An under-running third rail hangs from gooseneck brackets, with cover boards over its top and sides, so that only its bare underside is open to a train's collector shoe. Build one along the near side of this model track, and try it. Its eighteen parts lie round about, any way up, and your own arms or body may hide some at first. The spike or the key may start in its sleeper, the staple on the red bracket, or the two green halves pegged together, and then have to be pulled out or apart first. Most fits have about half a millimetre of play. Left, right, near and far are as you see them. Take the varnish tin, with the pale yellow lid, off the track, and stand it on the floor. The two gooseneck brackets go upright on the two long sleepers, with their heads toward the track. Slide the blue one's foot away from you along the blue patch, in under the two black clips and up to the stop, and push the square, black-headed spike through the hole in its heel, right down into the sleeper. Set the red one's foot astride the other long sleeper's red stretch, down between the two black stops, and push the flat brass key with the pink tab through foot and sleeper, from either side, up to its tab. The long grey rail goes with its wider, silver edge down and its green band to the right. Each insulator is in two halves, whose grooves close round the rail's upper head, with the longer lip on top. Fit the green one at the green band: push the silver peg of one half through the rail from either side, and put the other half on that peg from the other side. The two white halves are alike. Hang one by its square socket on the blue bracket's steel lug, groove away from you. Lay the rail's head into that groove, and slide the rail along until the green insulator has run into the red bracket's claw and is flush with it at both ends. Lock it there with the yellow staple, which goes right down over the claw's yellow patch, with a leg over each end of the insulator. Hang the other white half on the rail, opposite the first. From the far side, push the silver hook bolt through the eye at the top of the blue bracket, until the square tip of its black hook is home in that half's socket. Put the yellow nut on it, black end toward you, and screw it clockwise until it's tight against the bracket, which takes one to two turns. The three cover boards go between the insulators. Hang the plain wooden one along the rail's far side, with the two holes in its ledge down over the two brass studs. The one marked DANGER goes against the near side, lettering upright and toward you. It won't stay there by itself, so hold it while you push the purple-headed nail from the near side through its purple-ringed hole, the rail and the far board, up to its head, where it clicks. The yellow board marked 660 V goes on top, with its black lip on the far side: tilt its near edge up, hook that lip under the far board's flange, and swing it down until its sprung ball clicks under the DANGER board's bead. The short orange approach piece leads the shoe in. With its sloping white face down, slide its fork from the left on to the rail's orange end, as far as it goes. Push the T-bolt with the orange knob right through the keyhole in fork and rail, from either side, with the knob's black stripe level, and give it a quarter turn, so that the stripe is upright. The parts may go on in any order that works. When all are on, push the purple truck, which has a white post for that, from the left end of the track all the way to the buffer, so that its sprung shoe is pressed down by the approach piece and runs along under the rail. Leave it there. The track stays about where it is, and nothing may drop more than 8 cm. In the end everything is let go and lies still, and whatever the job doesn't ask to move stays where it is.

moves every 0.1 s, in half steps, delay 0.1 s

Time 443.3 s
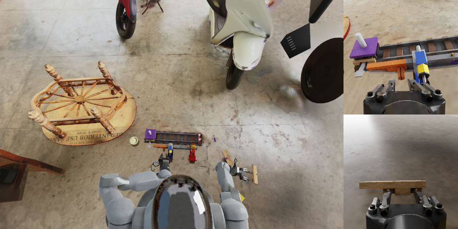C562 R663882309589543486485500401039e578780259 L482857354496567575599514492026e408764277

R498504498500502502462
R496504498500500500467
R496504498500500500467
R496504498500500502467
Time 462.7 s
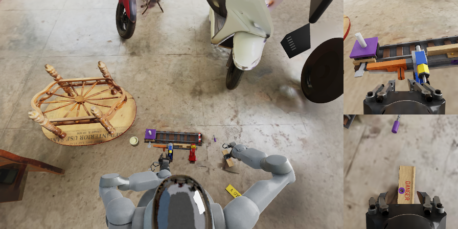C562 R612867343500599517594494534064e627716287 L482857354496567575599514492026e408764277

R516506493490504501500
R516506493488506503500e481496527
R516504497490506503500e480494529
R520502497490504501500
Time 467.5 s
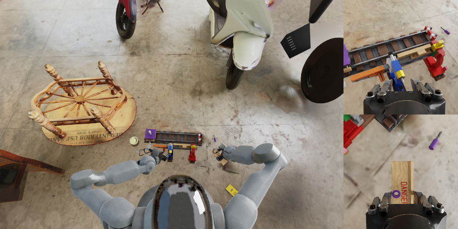C562 R589866341494598519577493563048e617709300 L488831348537581545588486454040e382738277

R441484491512470499490e508496494 L513494483477520485500
R449488489506480504490 L498494500487512491500
R449488489508480502490 L498496502487510489500e493470516
R442482495514472499490 L513498483477516481500e497466524
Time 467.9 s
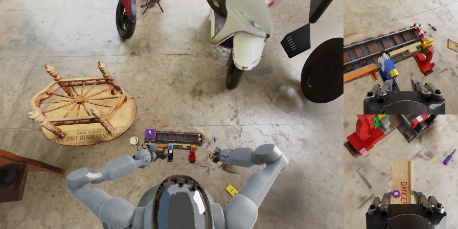C562 R581863340491596526565486575048e618708300 L492830343550582529579470447040e381733278

R451490487506480502490 L496500498485508491500
R453490488506478502490 L496504496483506489500
R444484493512470499490 L511502479475512479500
R425482484514464501490e496502504 L507504490475510477500e512484531
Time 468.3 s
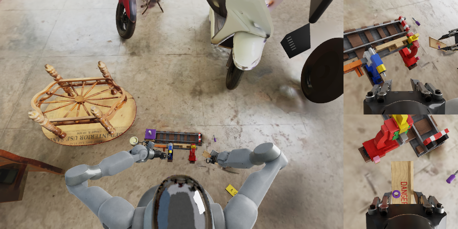C562 R570861338485594531550481584048e616707301 L494830340562577512570452446040e381730282

R425482484514464501490e496506502 L507508490473508477500e518486537
R427482484512468501490 L505512486473508477500
R427482486512466501490 L505514488473506477500
R455490488508478500490 L500514494483502487500
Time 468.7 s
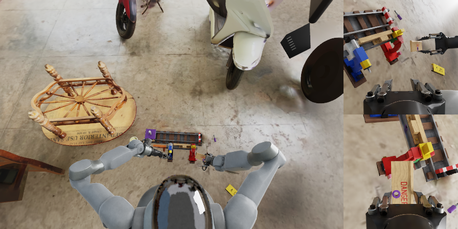C562 R556857335475590535527471592048e614707303 L497830336576565493555430454040e385729288

R457492490508480500490 L500516494483502487500e524496533
R443486491512472499490 L509510481475504479500e534500542
R455490490506480500490e494506504 L500514494483502489500
R455490490508480500490e496506502 L492512504
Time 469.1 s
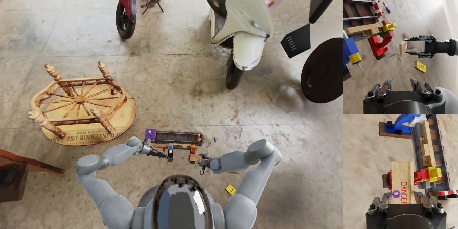C562 R547855334470588537513466593048e611707306 L498832334582555483546419463040e389730293

R444484493512472501490
R453490488508478502490 Le507478520
R455490490508480500490 Le507472526
R441486489512472499490
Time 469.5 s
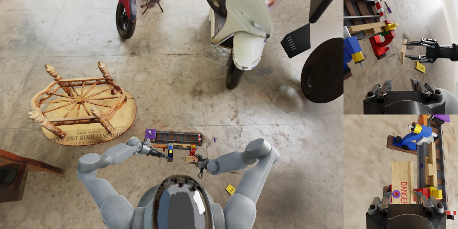C562 R539853333464585538499459591048e608708308 L498832334582555484546419463040e391729296

R451488489508478500490
R455490490508480500490e486504509
R452488493510478499490e486506509 Le507482516
R447488491508480500490 Le509478520
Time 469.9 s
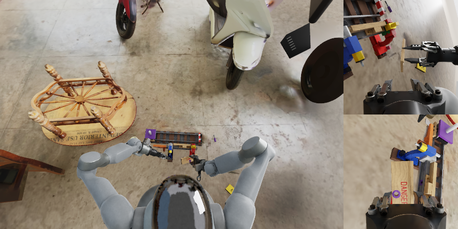C562 R529850331457582538483452586048e604708311 L498832334582554484546419464040e391727297

R456488494506482500490
R464490496506484500490
R474494495506488500490
R480496493504492500490 Le507484514
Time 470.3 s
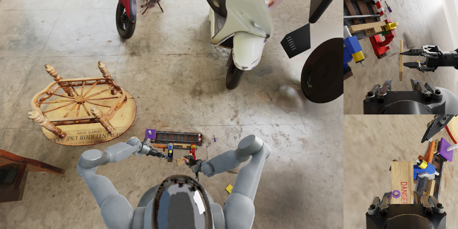C562 R521848331453580536475448582048e601708313 L498832334582555483546419463040e393724300

R486498495502494500490 Le509480518
R486498497502494500490
R488498497502494498490
R486498499502492498490
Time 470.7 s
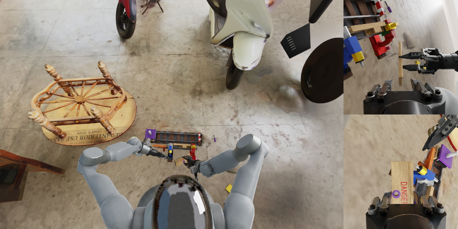C562 R519847330451580536471447580048e599708314 L498832334582555483546419463040e394722302

R486496499504492500490e500504500
R492498498e506506496 Le507484514
Le507484514
hold
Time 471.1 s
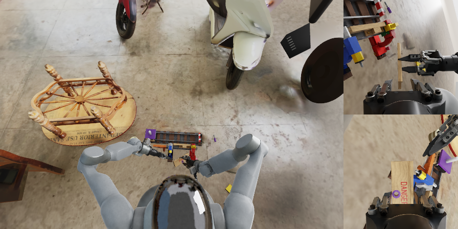C562 R517847330450579535469445578048e599708314 L498832334582555483546419463040e394721303

hold
hold
hold
L522514503500500500483
L540524506500498500483
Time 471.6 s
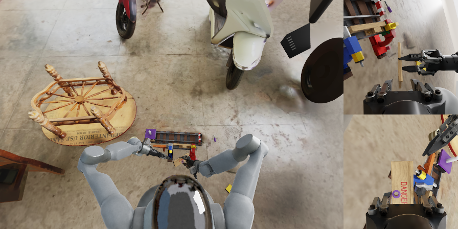C562 R517847330450579535469445578048e599709314 L499833335582555484547419463035e396722304

L544526504500498500489
L530520506
L524518505
L520514501
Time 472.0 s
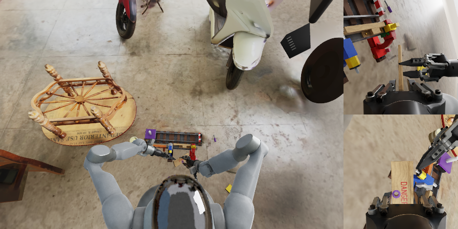C562 R517847330450579535469446578048e599709314 L507837335582555484547419464024e401725306

L516512497
L514510499e519500513
L514510499e519498513
L510510497
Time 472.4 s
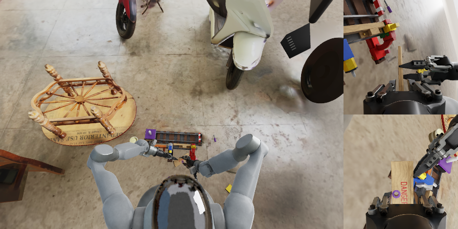C562 R517847330450579535469446578048e599709314 L510839335582555484547419464024e404727308

L506510500
L506508498
L506506498
L504504500500500500476
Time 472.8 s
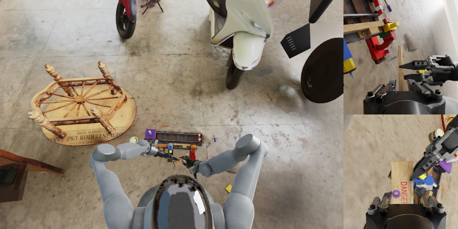C562 R517847330450579535469446578048e599709314 L511841334582555484547419464024e405727309

L502502500500500500476
L500502500500500500486
L500500500500500500491
L500500500500500500491
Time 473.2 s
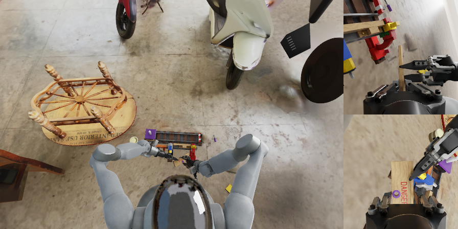C562 R517847330450579535469446578048e599709314 L512841334582555484547419464010e406727309

L500500500500500500491
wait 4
R500500500500500500514
R500500500500500500511
R500500500500500500509
hold
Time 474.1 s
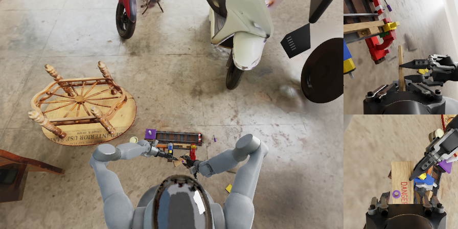C562 R517847330450579535469446578057e599708314 L512841334582555484547419464010e406727309

hold
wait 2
R510484493
R519468485
R527462483
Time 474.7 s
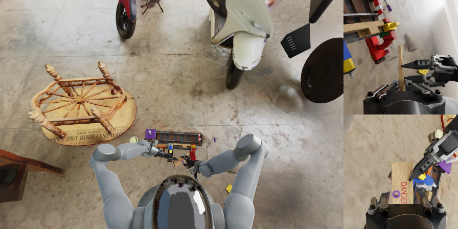C562 R518844329450579535468445578057e601706313 L512841334582555484547419464010e406727309

R527462479
R517476487
R508492494
hold
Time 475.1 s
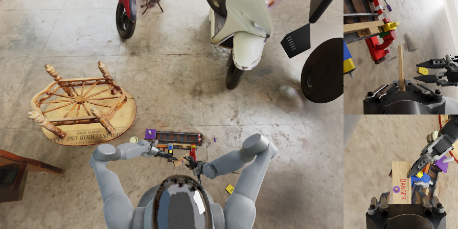C562 R521839326450579535469446578057e605701311 L512841334582555484547419464011e406727309

hold
hold
R525504519492506504500 L500500508508506500491
R548506536482512507500 L501500516518512501491
R569508554482514507500 L501498522522514501491
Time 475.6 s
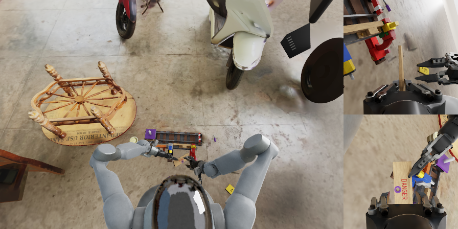C562 R525839327449580531473451583057e607700310 L512841335581556484545422457011e406727309

R567508555484514507500 L501496520522516499491
R571510550482516507500 L501498518522516501491
R563508549484516507500e536502470 L501498520522514501491
R565508551484516507500e533508472 L501496520522516499491
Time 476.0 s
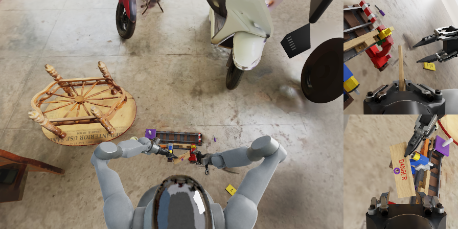C562 R537841336447581525483461590057e613697305 L512840339580559485540431440011e408725311

R561506551480518509500 L501498518522518501491
R557506549484516505500 L499498520520514501491
R555512547484516505500 L501496522522514501491e502496502
R556516545480518507500 L499500520526516501491
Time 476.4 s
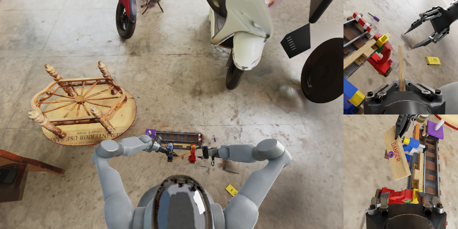C562 R547842343445581520495474596057e616699302 L512840342577562484531441425011e410723313

R550514543484514505500e508524492 L503496520520514499491
R550516545484514505500e506530494 L501496516520514499491
R553518547480518507500 L501496522526516501491
R548516546486516505500 L501498516520514501491
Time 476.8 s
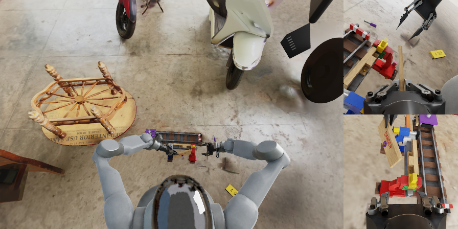C562 R557845350443581513508489599057e616704302 L512839346576564487523456413011e411722314

R544518546486514505500 L505496514520516499491
R548524544480516507500 L501498518524518501491
R544520544486514503500 L499498520520512501491
R524508529496506500500 L501496520522516501491
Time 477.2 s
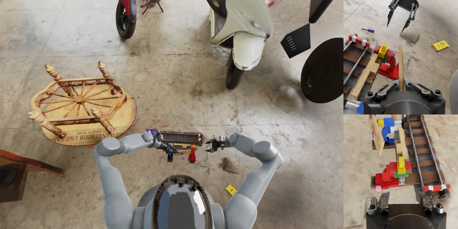C562 R567849357442581509518501598057e614711303 L513838349575565489513469406011e412720315

R503500514e502510496 L499500522528522501491
R496500504 L502498530532522500491e504498502
R498498504 L500502530532520500491e502500500
L503524524524516499491
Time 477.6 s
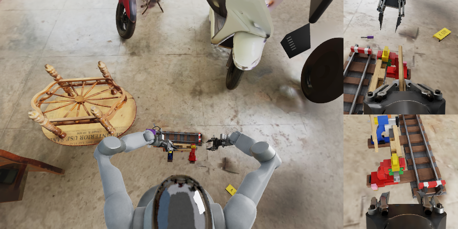C562 R566849359441580510518502598057e614713303 L514838353573568492497491400011e415721316

L501550518518512501491
L496564508510506501491
L494556504
L494546504
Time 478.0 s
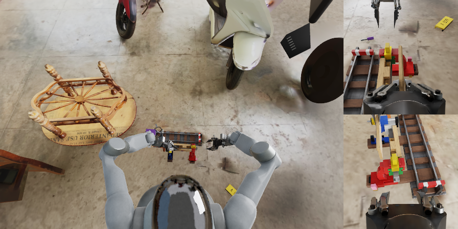C562 R566849359441580510518502598057e614713303 L514849354573568493491499400011e419726316

L496536504
L496520502e504522492
L498512508e504520494
L501510516
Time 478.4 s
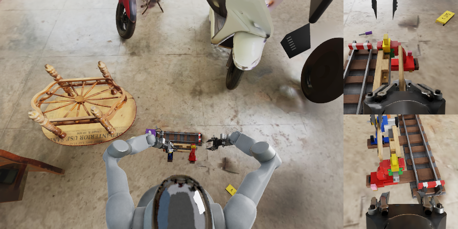C562 R566849359441580510518502598057e614713303 L514854354573568493491499400011e422731315

L499512516
L501510514
L501510514
L501510514
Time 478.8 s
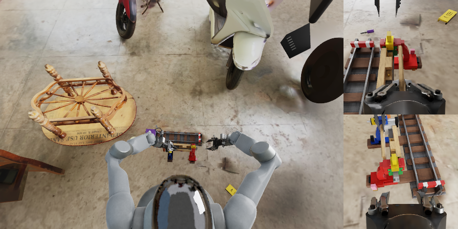C562 R566849359441580510518502598057e614713303 L514856357572569493491499400011e424734314

L501510512
L500504508
L500500504
hold
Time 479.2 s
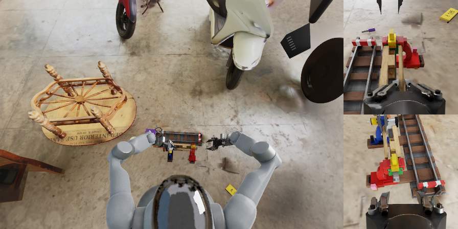C562 R566849359441580510518502598057e614713303 L514857358572569493491499400011e426736314

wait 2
L502498508
L505496512500498498491
L503498512
L500502504
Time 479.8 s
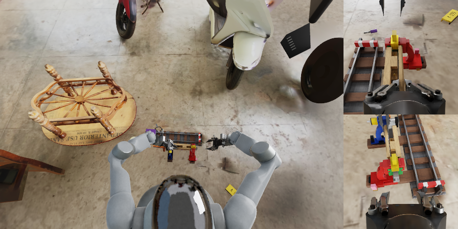C562 R566849359441580510518502598057e614713303 L514857360573568494492499400011e426736314

L500502504
L502500504
L500500506
L500498506
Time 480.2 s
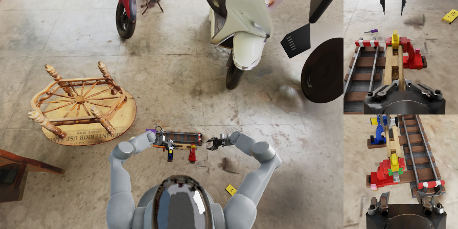C562 R566849359441580510518502598057e614713303 L514857361573568493492499400011e427736314

L500498506
L500498504
L500500504
L500500504
L500498504
L500498504
L500498504
L500498504
L500498504
L500498504
L500498504
L500500504
hold
hold
hold
hold
L500500502
L500500500
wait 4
R512510505500516498483
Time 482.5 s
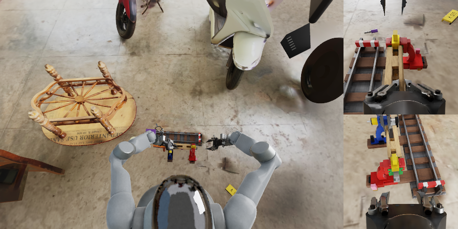C562 R566849359441580510518502598057e614713302 L514857361573568493492499400011e427737314

R525518511498532496483
R526522507494536498488
R522520509494534498500
R523520513496534496500
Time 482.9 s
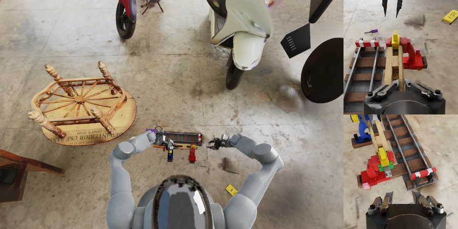C562 R572853362448583521542503591041e617714300 L514857361573568493492499400011e427737314

R523518511496536496500
R522518509496536498500e517514477
R522520509496536498500e517518477
R523518511496536498500
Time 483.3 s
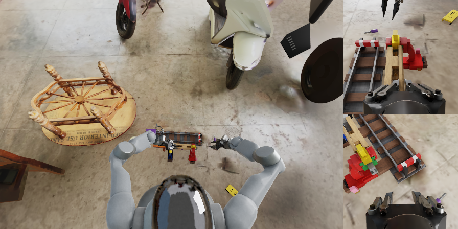C562 R577858365458585531564504576041e619717297 L514857361573568493492499400011e427737314

R521516513496534498500
R521516511496534496500
R521518511496536496500
R519518511496536498500
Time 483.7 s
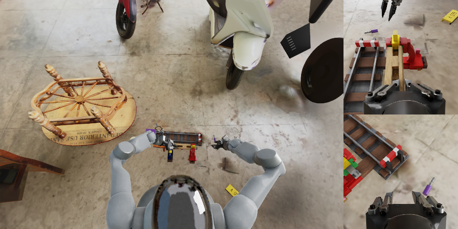C562 R582861369469587538582504557041e620720295 L514857361573568493492499400011e427737314

R521520511496534498500
R521518511496534496500e499526490
R521518515496536496500e497528490
R517516515496534498500
